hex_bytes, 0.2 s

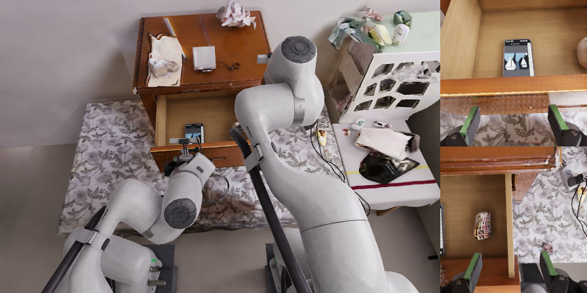R 138 686 518, -3 95 30, 100 1 7, 78. L -111 796 395, -6 68 73, 100 1 8, 90. Camera 1187, -1 87 48, 100 1 0

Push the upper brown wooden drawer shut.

7BD93F7FF80482380F22B8A28078B57F885D7FC002
